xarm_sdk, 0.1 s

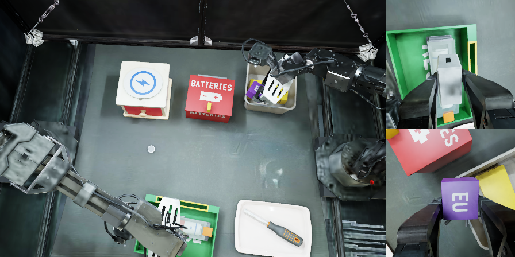R 186 -176 141, 5 36 -93, 86 -49 -14, 42. L -191 82 116, 19 20 -96, 97 -16 16, 27. Camera -182 12 923, 30 0 -95, 4 -100 1
right.set_servo_cartesian([186.2, -176.5, 140.7, -171.3, -19.3, 57.6])
right.set_gripper_position(492)
left.set_servo_cartesian([-190.7, 82.1, 115.6, 170.5, -12.9, 82.5])
left.set_gripper_position(321)

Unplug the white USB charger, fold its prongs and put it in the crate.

right.set_servo_cartesian([208.9, -187.4, 138.0, -174.6, -19.0, 56.7])
right.set_gripper_position(346)
left.set_servo_cartesian([-219.3, 83.4, 107.7, 175.3, -14.2, 82.4])
left.set_gripper_position(172)
